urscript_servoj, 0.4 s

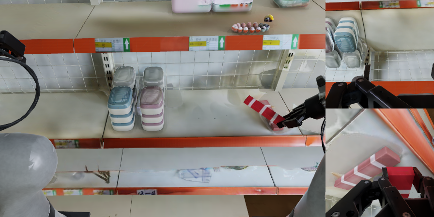R joints 61 -72 -112 -149 -71 144 -40, 417 -412 53, 30 49 -82, -79 61 7, 39. L joints 5 -89 11 -167 6 106 9, 245 386 409, 49 -2 -87, 0 100 -2, 87. Camera -242 -8 706, 74 4 -67, 4 -100 -2
servoj([1.0608, -1.2634, -1.9486, -2.5963, -1.2366, 2.5106, -0.6982]) # right
rq_move(141) # right
servoj([0.0930, -1.5619, 0.1858, -2.9091, 0.0978, 1.8540, 0.1572]) # left
rq_move(0) # left

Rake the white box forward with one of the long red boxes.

servoj([1.0769, -1.2763, -1.9341, -2.6587, -1.1767, 2.5240, -0.5447]) # right
rq_move(254) # right
